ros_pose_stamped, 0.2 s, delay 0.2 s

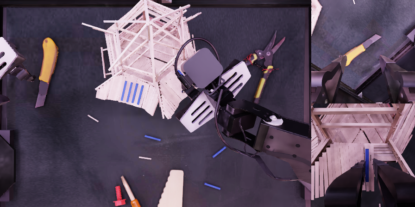R 210 -66 166, 47 45 -76, 69 -73 -1, 7. L 188 273 196, -1 -2 -100, -64 77 -1, 56. Camera 146 -8 698, 2 1 -100, -1 -100 -1
right_pose: {position: {x: 0.2099, y: -0.0663, z: 0.1660}, orientation: {x: -0.873, y: -0.345, z: -0.320, w: 0.130}}
right_gripper: {position: 0.0074}
left_pose: {position: {x: 0.1883, y: 0.2727, z: 0.1957}, orientation: {x: 0.341, y: -0.940, z: 0.009, w: 0.010}}
left_gripper: {position: 0.0563}

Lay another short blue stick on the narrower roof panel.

right_pose: {position: {x: 0.1878, y: -0.0818, z: 0.1997}, orientation: {x: -0.851, y: -0.398, z: -0.307, w: 0.149}}
right_gripper: {position: 0.0296}
left_pose: {position: {x: 0.1884, y: 0.2726, z: 0.1960}, orientation: {x: 0.342, y: -0.939, z: 0.010, w: 0.010}}
left_gripper: {position: 0.0573}
